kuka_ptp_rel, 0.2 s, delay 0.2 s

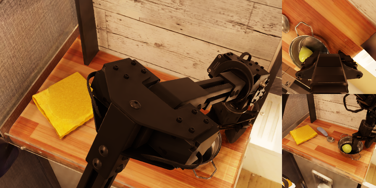R joints -19 32 6 5 60 -60, 334 -107 22, -11 12 -99, 62 -77 -16, 43. Camera -6 -124 605, 51 24 -82, 42 -91 0

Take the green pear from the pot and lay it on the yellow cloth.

PTP_REL {A1 0.08, A2 -2.98, A3 -0.63, A4 -0.19, A5 3.45, A6 0.31}
GRIP(44.1)
